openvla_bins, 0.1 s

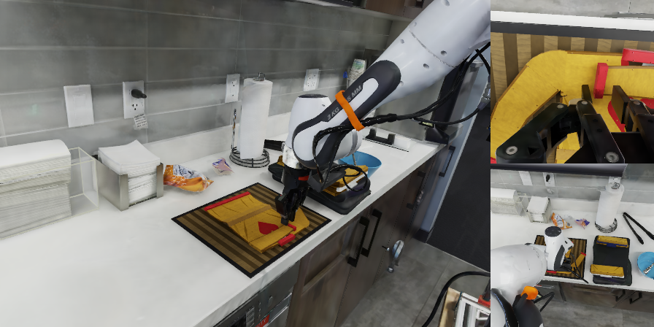R 119 153 926, -11 91 41, -65 25 -72, 28. Camera 538, 11 -91 -41

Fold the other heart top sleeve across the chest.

128 128 128 128 128 128 79
